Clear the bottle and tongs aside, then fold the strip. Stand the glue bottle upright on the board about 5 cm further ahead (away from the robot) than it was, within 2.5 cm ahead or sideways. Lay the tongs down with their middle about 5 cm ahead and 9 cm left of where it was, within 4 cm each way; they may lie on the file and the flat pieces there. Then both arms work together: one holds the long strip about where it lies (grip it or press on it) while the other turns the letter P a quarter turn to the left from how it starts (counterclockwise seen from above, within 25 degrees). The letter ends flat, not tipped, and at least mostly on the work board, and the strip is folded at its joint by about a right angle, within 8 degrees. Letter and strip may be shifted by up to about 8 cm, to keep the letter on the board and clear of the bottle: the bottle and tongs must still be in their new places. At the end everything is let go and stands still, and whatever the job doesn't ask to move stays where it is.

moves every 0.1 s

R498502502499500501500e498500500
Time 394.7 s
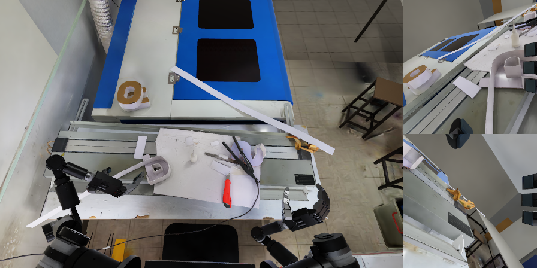C562 R619786322501533594400500502114e613787236 L393789346503538593600499497114e359772282

R492507508495500503500e493501501
R484512516490500505500e488501503
R475515522486499507500e482501504
R466517526484497509500e477501505
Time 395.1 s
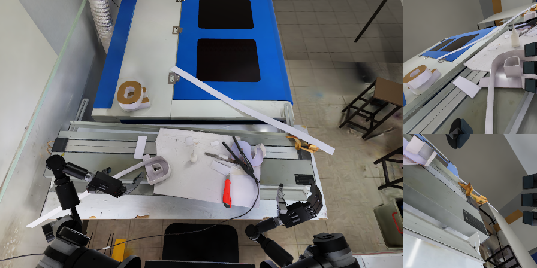C562 R612792329498548588400492502114e607787237 L393789346503538593600499497114e359772282

R458517528482496510500e473500506
R450514529481494509500e470499506
R444509528481492508500e469498506
R441504525482490506500e470497506
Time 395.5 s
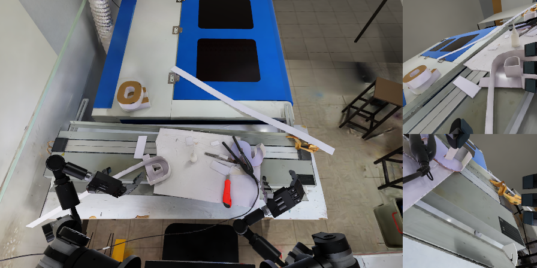C562 R592797340484570570402480498114e596786240 L393789346503538593600499497114e359772282

R439498521483488504500e471495505
R442493518485488503500e473495505
R448489515489489502500e475494505
R457488511492490501500e479495504
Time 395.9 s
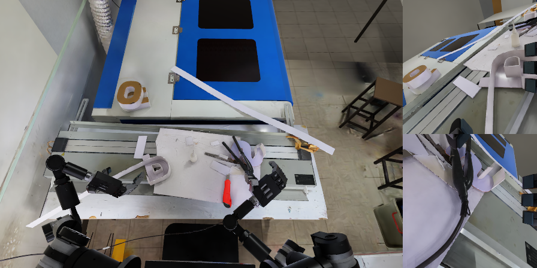C562 R572795347473581553404475489114e586785242 L393789346503538593600499497114e359772282

R468489507494492500500e485496502
R480492504496495500500e491497502
R491497502e496499501
R497500501
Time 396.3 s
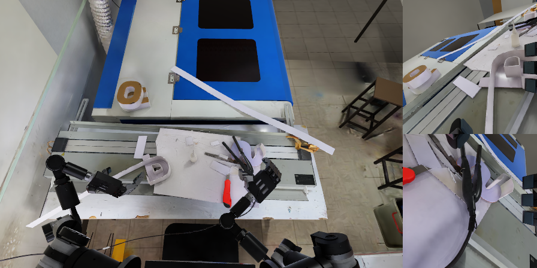C562 R563792349469584546405474483114e582783243 L393789346503538593600499497114e359772282

R498501500
R498500500
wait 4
R500503501498499498500
R500506503495498495500
R500509505492496492492
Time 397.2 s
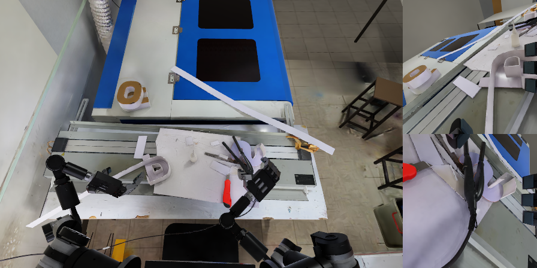C562 R563794350473588540404478482109e582783243 L393789346503538593600499497114e359772282

R501510507490494491492
R501507505493496494500
R501507505493496494494
R501511506490495491500
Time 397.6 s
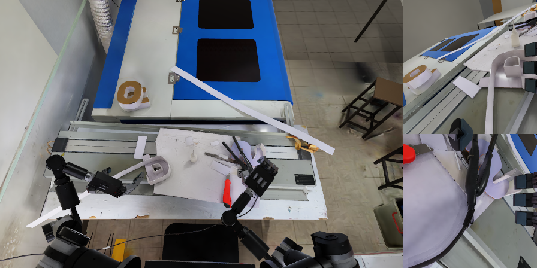C562 R563797352480594528404485478101e583784244 L393789346503538593600499497114e359772282

R500507505493496494500
R500506506493496494494
R501510507490495491495
R500507505493497494500
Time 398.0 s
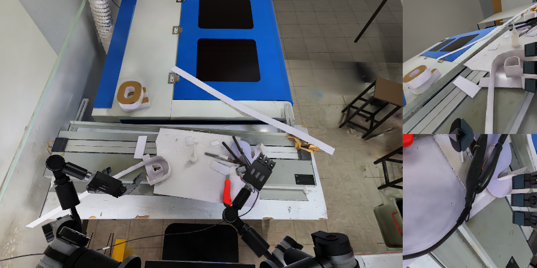C562 R564801355490599513404494473095e583784247 L393789346503538593600499497114e359772282

R500508505493497494496
R501511506490495491500
R500507505494496494500
R500508503497498498500
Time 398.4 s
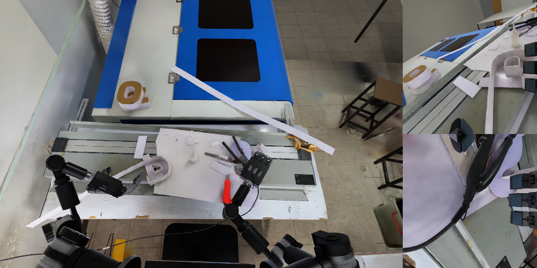C562 R564805356499600502405499468091e582783249 L393789346503538593600499497114e359772282

R500512501497499498500
R500509501
R500508501
R500512500
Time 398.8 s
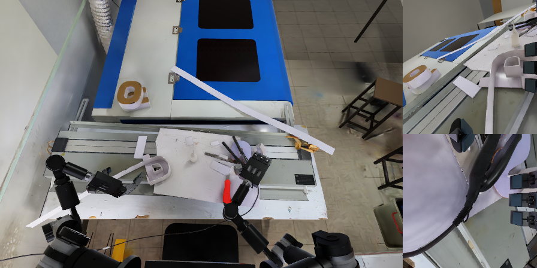C562 R564809357500600500405500468091e582783249 L393789346503538593600499497114e359772282

R501509500
R501509500
R500512500
R500510500
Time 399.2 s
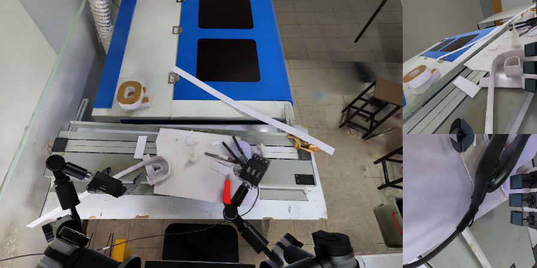C562 R564814357500600500405500468091e583783250 L393789346503538593600499497114e359772282

R500506500
R501504503500500500477
R502503505500500500477
R503502506500500500484
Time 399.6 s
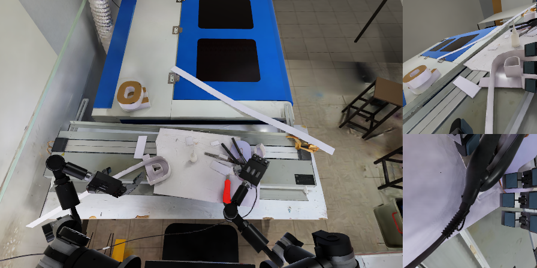C562 R564815358500600500405500468056e583783250 L393789346503538593600499497114e359772282

R503502506500500500479
R502502504500500500496
R501501503500500500491
R501501502
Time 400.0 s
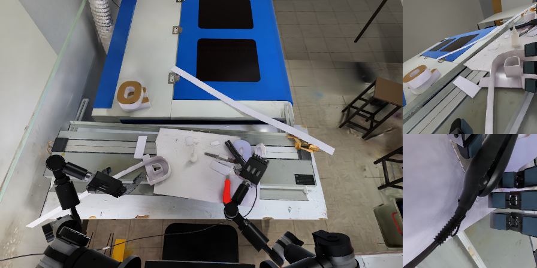C562 R565816360500600500405500467039e584783251 L393789346503538593600499497114e359772282

R501500502
R500497501
R500495500
R500491500
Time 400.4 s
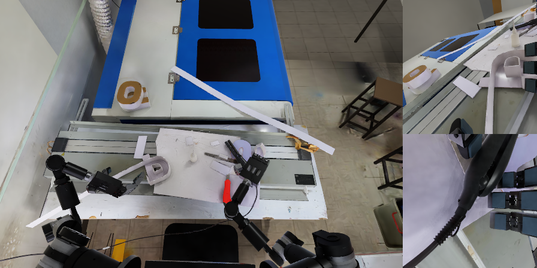C562 R565815360501600499405500468038e583783252 L393789346503538593600499497114e359772282

R500486500
R500485501
R500486501
R500489500
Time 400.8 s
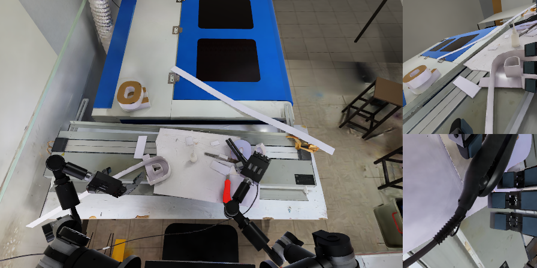C562 R566809360501600499405500468038e583783252 L393789346503538593600499497114e359772282

R499491500
R500495500
hold
hold
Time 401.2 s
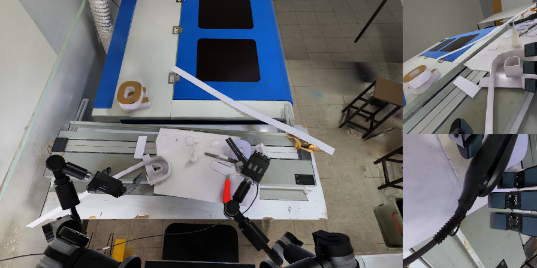C562 R565808360500600499405500468038e582783252 L393789346503538593600499497114e359772282

hold
R496501502e497499502
R488504507e490496508
R477506513499500501500e481492516
R469506517e474487522
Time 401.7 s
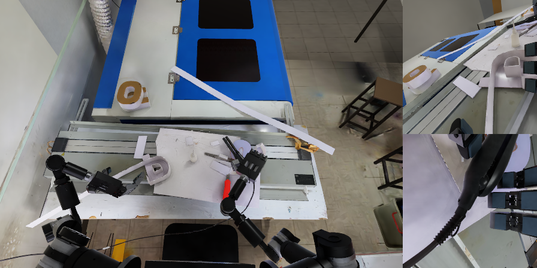C562 R559810364500600498405499468038e577780256 L393789346503538593600499497114e359772282

R463504519e470483525
R462500519e468479525
R464496517e470478523
R469494514e474478520
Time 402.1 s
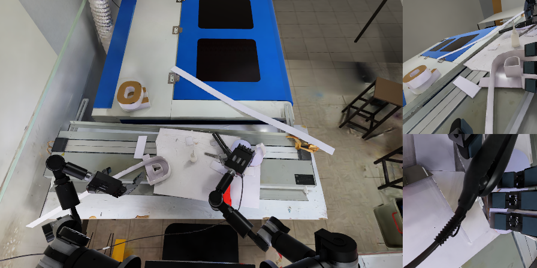C562 R546811371499600498405499468038e566773265 L393789346503538593600499497114e359772282

R477493511502500499500e480482515
R486494507e488489508
R495497502e495496503
hold
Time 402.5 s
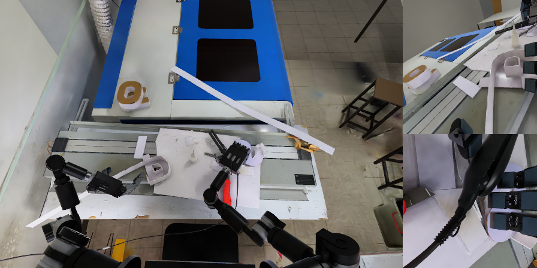C562 R540809374501600500405500468038e561768269 L393789346503538593600499497114e359772282

hold
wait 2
R500503500
R500506500
R500510501
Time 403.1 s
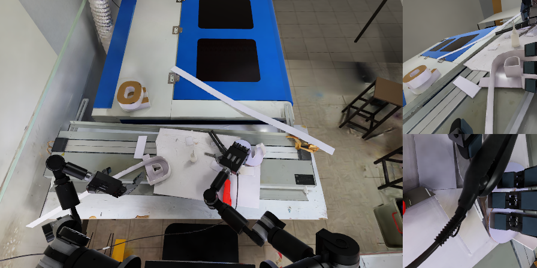C562 R540811374500600500405500468038e561768270 L393789346503538593600499497114e359772282

R500513500
R500509500
R500505500
R498502499500500500521
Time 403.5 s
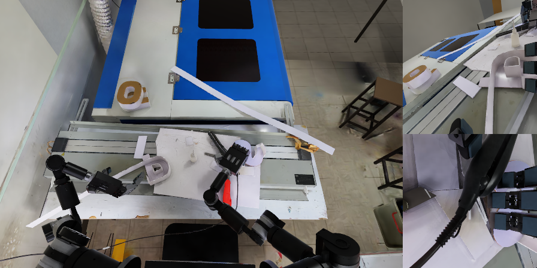C562 R540814374500600500405500468046e560767270 L393789346503538593600499497114e359772282

R497501498500500500521
R496500497500500500520
R496500497500500500513
R498497498
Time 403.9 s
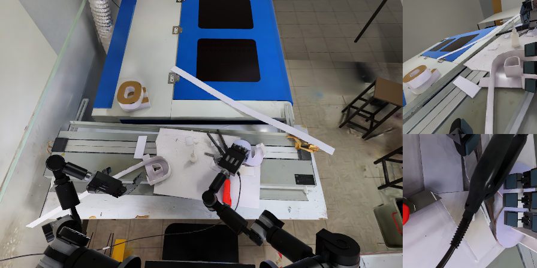C562 R538814373500600500405500468073e559767270 L393789346503538593600499497114e359772282

R499494499
R500490500
R500487500
R500491500
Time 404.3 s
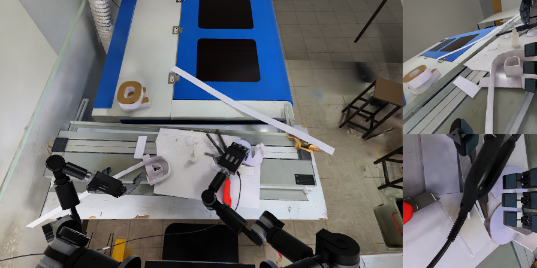C562 R537809373500600501405500468072e559767269 L393789346503538593600499497114e359772282

R500491500500498500500
R500488500499497500500
R500491500500497500500e510508501
R500491500500492500507e522516497
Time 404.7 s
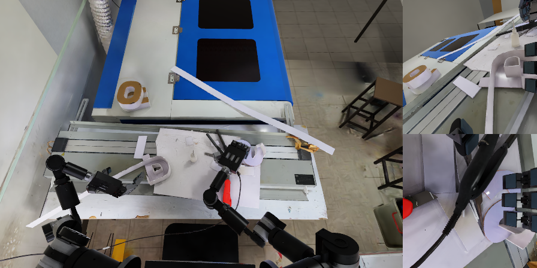C562 R537804373500600500407500463075e563771268 L393789346503538593600499497114e359772282

R501489500500486500507
R502492500500489501500
R502493499500489500506
R500488500500485500507
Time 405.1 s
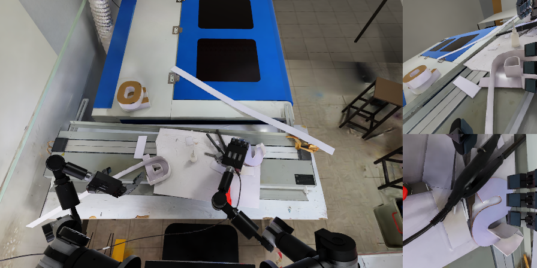C562 R537800373500600500416500446084e574778264 L393789346503538593600499497114e359772282

R501492500500489500500
R501495500500492500500
R501494500500491500500
R501496500500494500500
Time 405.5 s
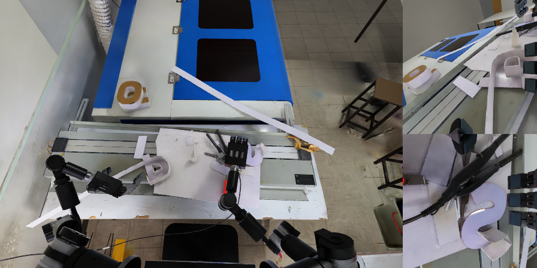C562 R537797373500600501424501436084e581781262 L393789346503538593600499497114e359772282

hold
hold
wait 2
R499498502501499501500e500500500
R494491507504497502500e500500501
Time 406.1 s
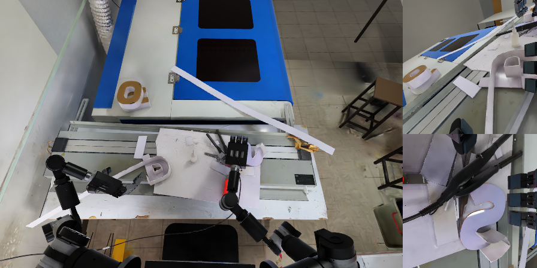C562 R537796374499600502425501433084e582781262 L393789346503538593600499497114e359772282

R487482512507495502500e500499503
R481475516510492502500e501499504
R475470517512488502500e502499504
R471469516512485501500e503499504
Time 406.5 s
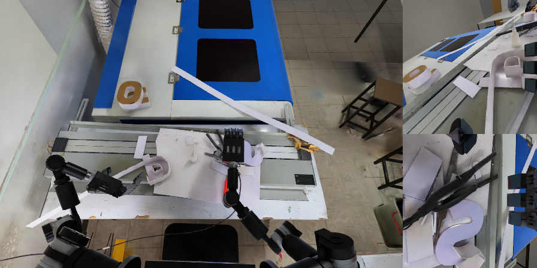C562 R527785380494598516436509424084e582781263 L393789346503538593600499497114e359772282

R466473512511483501500e502499505
R463480506509482500500e503499506
R463490501506481497500e503499506
R465500496502480495500e503499506
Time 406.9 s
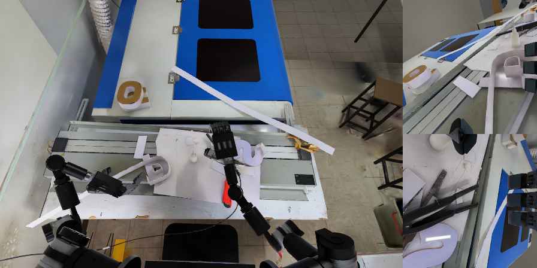C562 R511778382488596524459518410084e583781265 L393789346503538593600499497114e359772282

R470512493498481494500e503499506
R476522490495483493500e503499506
R484529489493486492500e503499506
R491532488491488492500e503499505
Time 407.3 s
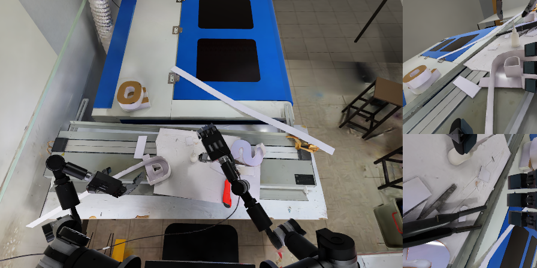C562 R502786378492598515481514403084e584780268 L393789346503538593600499497114e359772282

R497531489490491493500e502499504
R500528490491494494500e502499504
R505523494494496493500e502499503
R503513496496498497500e501500502
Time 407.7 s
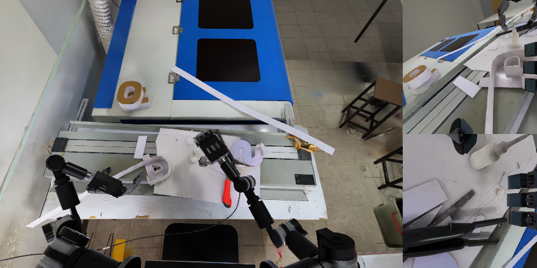C562 R502798374499600501492501400084e585780269 L393789346503538593600499497114e359772282

R501505499e501500501
hold
hold
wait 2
R497501500
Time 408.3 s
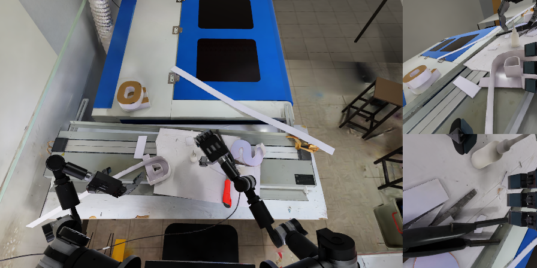C562 R502799374500600500492500400084e585780269 L393789346503538593600499497114e359772282

R495502500
R491504500
R488505500
R491503500
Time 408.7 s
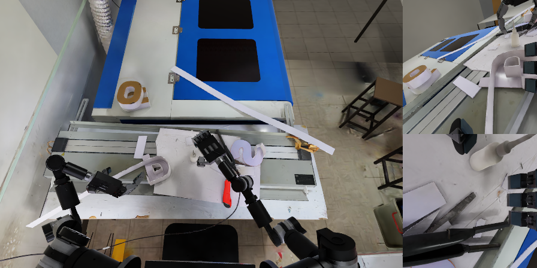C562 R499801374500600500492500400084e584779270 L393789346503538593600499497114e359772282

R491503500
R488505500
R491504499
R491503500
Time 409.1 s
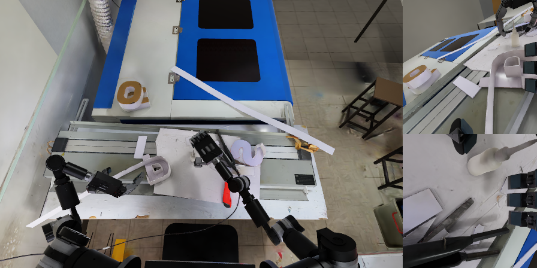C562 R495802374500600500492500400084e582778271 L393789346503538593600499497114e359772282

R489505500
R492503500
R493504500500500500495
R492506501500500500495
